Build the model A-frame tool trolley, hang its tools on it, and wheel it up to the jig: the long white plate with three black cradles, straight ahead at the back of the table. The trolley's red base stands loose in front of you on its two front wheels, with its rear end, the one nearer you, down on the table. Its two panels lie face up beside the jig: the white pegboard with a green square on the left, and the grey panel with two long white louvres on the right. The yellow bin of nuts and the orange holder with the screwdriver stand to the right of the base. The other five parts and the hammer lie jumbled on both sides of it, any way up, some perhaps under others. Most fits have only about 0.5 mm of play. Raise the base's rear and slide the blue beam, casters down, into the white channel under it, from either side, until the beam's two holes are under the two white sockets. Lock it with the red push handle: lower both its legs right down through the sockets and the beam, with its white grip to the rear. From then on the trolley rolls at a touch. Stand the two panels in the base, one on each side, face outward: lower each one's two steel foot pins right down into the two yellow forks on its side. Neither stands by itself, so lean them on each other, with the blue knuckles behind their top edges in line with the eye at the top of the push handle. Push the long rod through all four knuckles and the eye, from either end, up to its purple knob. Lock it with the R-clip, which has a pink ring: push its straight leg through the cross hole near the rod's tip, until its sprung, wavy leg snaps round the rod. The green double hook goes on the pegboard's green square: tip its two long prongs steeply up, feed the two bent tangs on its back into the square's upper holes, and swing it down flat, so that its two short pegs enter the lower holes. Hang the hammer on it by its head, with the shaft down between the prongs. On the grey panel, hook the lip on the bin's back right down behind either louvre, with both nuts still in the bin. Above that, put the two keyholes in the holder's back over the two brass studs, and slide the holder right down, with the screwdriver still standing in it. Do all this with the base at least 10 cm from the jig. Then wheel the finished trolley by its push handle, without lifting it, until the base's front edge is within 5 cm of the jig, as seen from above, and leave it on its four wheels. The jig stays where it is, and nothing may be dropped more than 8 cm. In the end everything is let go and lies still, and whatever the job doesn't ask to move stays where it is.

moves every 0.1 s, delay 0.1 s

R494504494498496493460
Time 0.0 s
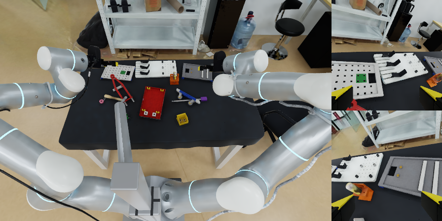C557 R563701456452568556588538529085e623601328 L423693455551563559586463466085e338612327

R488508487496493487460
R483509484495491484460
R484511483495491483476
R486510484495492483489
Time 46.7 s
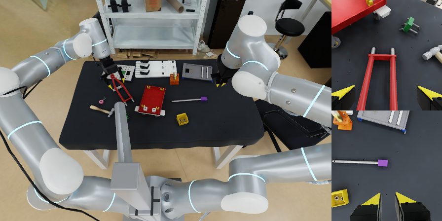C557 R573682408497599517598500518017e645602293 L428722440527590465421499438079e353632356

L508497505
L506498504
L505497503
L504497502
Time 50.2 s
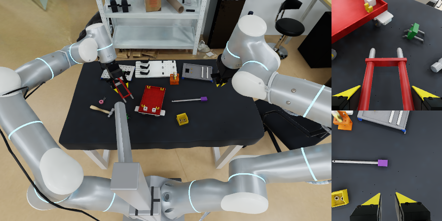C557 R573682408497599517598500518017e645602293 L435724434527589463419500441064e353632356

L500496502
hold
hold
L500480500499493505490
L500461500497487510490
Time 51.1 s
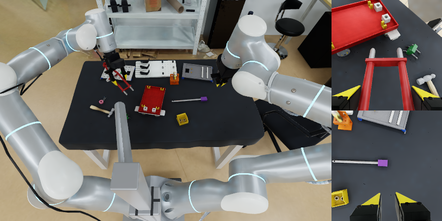C557 R573682408497599517598500518017e645602293 L436706433519592465438484423064e358622354

L512477492498487512490
L514481492498486512490
L517487489498487511490
L518491488498487511490
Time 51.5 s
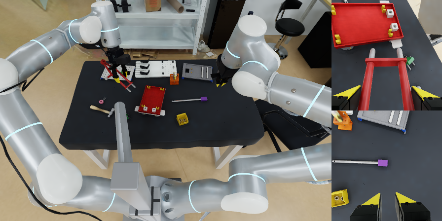C557 R573682408497599517598500518017e645602293 L440698430511593465461471413064e364616353

L519495485497487512490
L520498484497487512490
L522499485497487512490
L521498484497487511490
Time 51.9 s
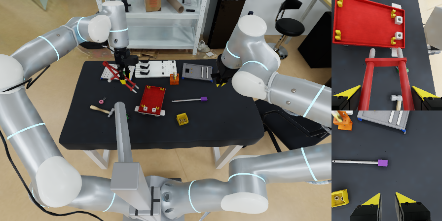C557 R573682408497599517598500518017e645602293 L447696424503593462487463408064e370613354

L522498485497487511490
L521498485497487512490
L521499485497487512490
L522499485497487511490
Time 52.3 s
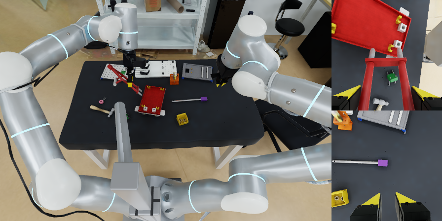C557 R573682408497599517598500518017e645602293 L454695418496591458515459410064e378611355

L521499485497486511490
L520499485497486511490
L520499485497487511490
L520499485497487512490
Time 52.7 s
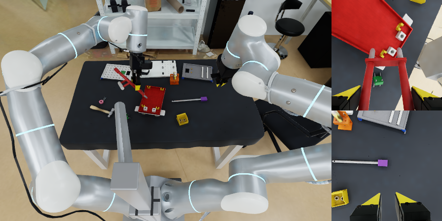C557 R573682408497599517598500518017e645602293 L462694411491588452541460418064e385611357

L521499485497486512490
L521499486497486511490
L520499486497487511490
L518500486497486512490
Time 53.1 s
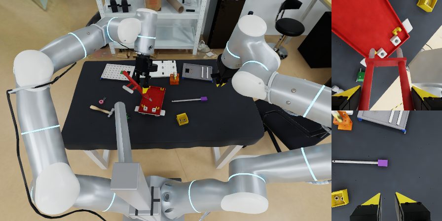C557 R573682408497599517598500518017e645602293 L470693405487583446564466432064e393611359

L518500487497486512490
L517500488497487511490
L515500490497486511490
L512500491497486512490
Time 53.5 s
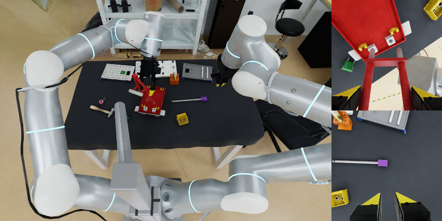C557 R573682408497599517598500518017e645602293 L476692399486579440583476449064e400612360

L508501494497486512490
L506501496497486511490
L502503499497486511490
L500505501497486511490
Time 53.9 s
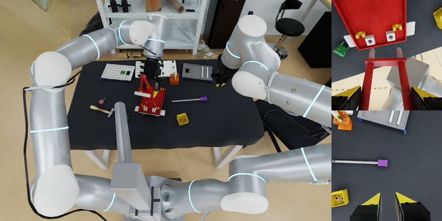C557 R573682408497599517598500518017e645602293 L480692396487573433595490470064e404613361

L499510502498492506490
L499513501499497502490
L499513500
L499511499
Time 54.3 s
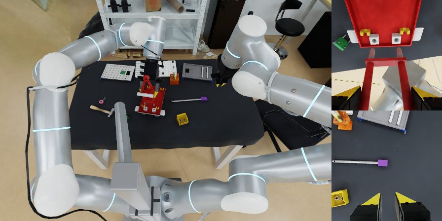C557 R573682408497599517598500518017e645602293 L480695397488571431598497480064e405615362

L500509499
L500508499
L499508499500499501490
L499508499
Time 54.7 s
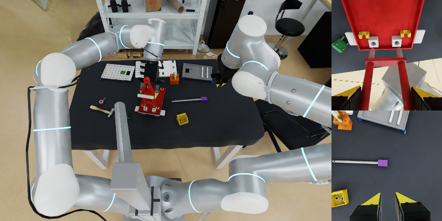C557 R573682408497599517598500518017e645602293 L480698397489571431598497481064e405616363

L499507499
L499505499
L499503499
L499502499
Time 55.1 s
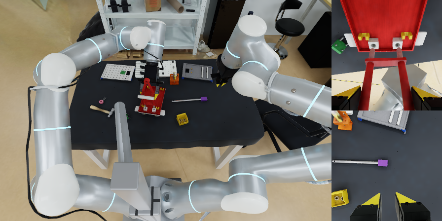C557 R573682408497599517598500518017e645602293 L480699397489571431598498481064e405616363

L499502500
L499502500
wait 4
L500502499
L500504499
L500505498
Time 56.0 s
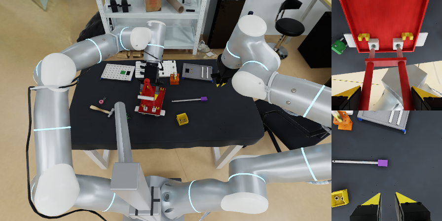C557 R573682408497599517598500518017e645602293 L480700396488571431598498481064e405616363

L500505498
L500503498
hold
L500502500
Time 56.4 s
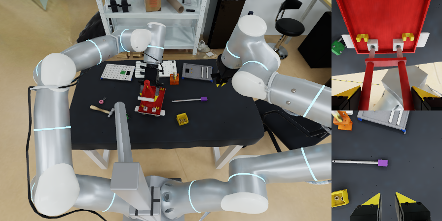C557 R573682408497599517598500518017e645602293 L480702396488571431598498481064e404617363

L500504500
L499506500
L499505500
L500505500
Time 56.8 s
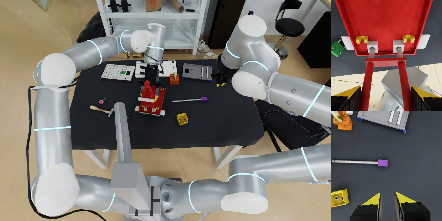C557 R573682408497599517598500518017e645602293 L480703396488571431598498481064e404617363

L500505500
L500506499
L500505499
L500505499
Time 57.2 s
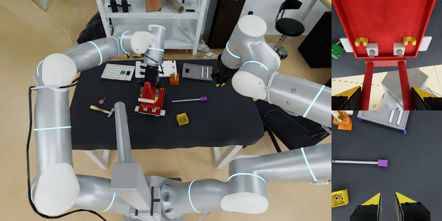C557 R573682408497599517598500518017e645602293 L480705396489571431598498482064e404618364

L500505500
L500506500
L500505500
L500505499
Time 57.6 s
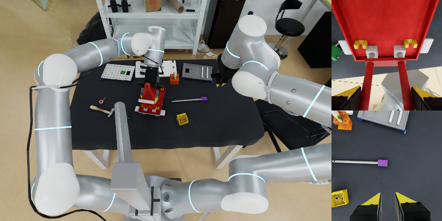C557 R573682408497599517598500518017e645602293 L480707396488571431598498482064e404618364

L500505499
L499506499
L499505500
L499505500
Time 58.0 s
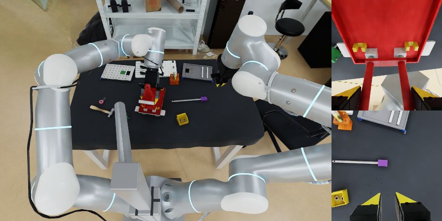C557 R573682408497599517598500518017e645602293 L480709396489571431598498482064e404619365

L500505500
L500506500
L500505500
L500503499
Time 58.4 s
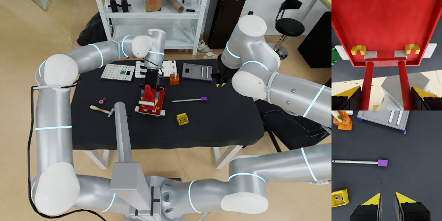C557 R573682408497599517598500518017e645602293 L480710396488571431598498481064e404619365

L500500500
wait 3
L500500500500500500520
L500500500500500500520
L500500500500500500516
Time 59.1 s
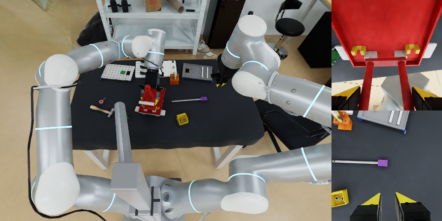C557 R573682408497599517598500518017e645602293 L480710396489571431598498482073e404619365

hold
hold
hold
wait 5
R500500500500499500516 L501490510
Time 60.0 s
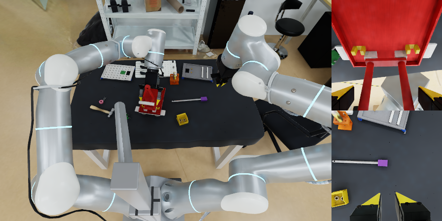C557 R573682408497599517598500518017e645602293 L480710396489571431598498482082e405620365

R500500500500499500516 L503479521
R500500500500500500509 L506478525
L503483531505499499460
L498487534507499498460
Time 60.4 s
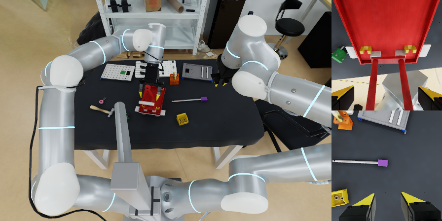C557 R573682408497599517598500518033e645602293 L480705402488571430598498481075e408621366

L496490529507499499465
L491498528509499499484
L486506530512499498494
L481508531513499498500
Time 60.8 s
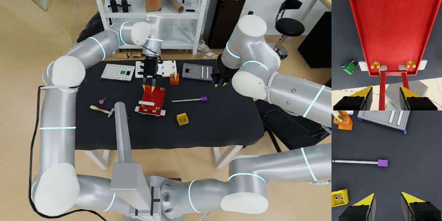C557 R573682408497599517598500518033e645602293 L478704414490579439598498482034e409621366

L485503518507499499500
L485504517507499499500
L484508525511499499500
L480508529512499499500
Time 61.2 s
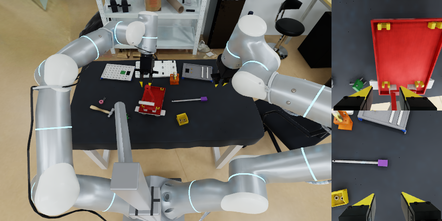C557 R573682408497599517598500518033e645602293 L473707424493587451598498482033e404618364

L485504517507499499500
L485505517507499499500
L483509525511499498500
L479509529512499498500
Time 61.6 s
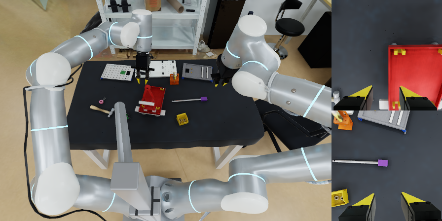C557 R573682408497599517598500518033e645602293 L468710435495593464599498483033e399616363

L484505516506499499500
L485506516507499499500
L485509525511499498500
L479510527511499498500
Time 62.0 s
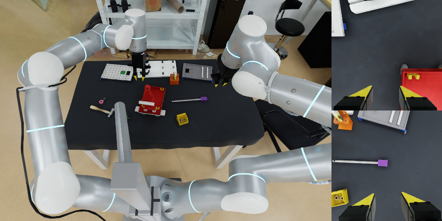C557 R573682408497599517598500518033e645602293 L463713445498598478599498484033e394615361

L483507516506499499500
L484507516507499499500
L484508526511499499500
L480510528512499499500
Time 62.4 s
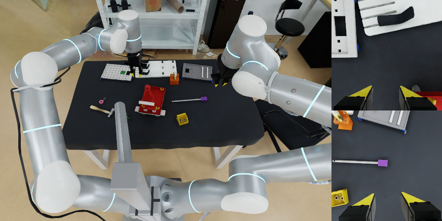C557 R573682408497599517598500518033e645602293 L457716454501600492599498484033e389615360

L484508516507499499500
L484508515506499499500
L483508525510499498500
L481510527511499498500
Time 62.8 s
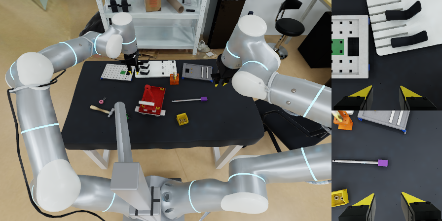C557 R573682408497599517598500518033e645602293 L452719464503600506599498485033e385615360

L483510516507499499500
L486508512505499500500
L490505514506499499500
L491504514506499499500
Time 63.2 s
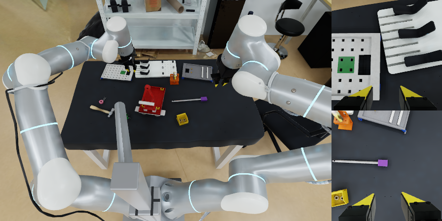C557 R573682408497599517598500518033e645602293 L447722472505598517599498486033e381617361

L490506510504499500500
L492504508503499500500
L494503507503500499500
L495502506
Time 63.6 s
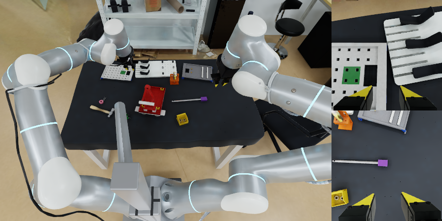C557 R573682408497599517598500518033e645602293 L444723477505597524599498487033e380619361

L496503504501500500500
L498501505502499500500
L498500506503500499500
L497501506
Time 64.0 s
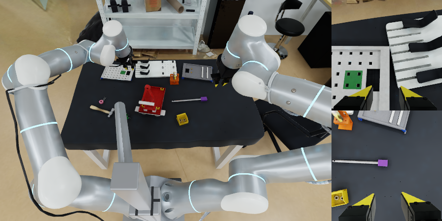C557 R573682408497599517598500518033e645602293 L443724479506596526599498487033e379620361

L496502503
L499499502
L501498502
L501498501
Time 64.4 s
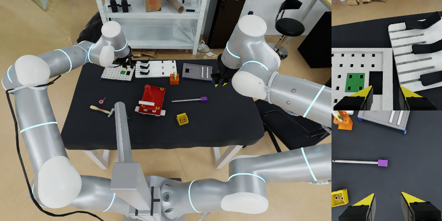C557 R573682408497599517598500518033e645602293 L442725480506596527599497486033e378621362

L501498501
L501498501
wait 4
R500500502e499499501
R500502506499502500500e492493504
R500503512497504501500e481485509
